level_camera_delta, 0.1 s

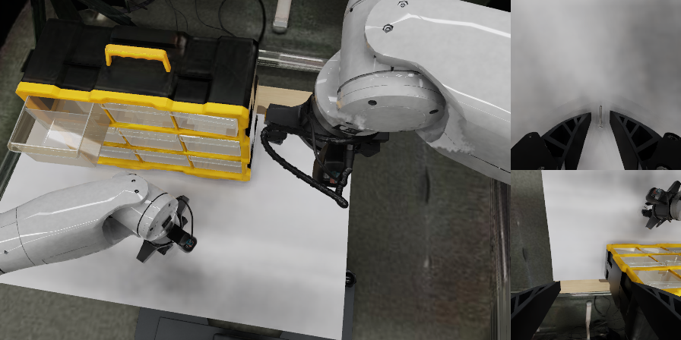R 77 483 245, -12 98 19, -99 -13 10, 79. L -181 831 180, 0 100 1, -53 1 -85, 31. Camera 844, 0 93 38, 100 0 0

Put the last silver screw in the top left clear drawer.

R500500500500500500501 L500500499500499500469
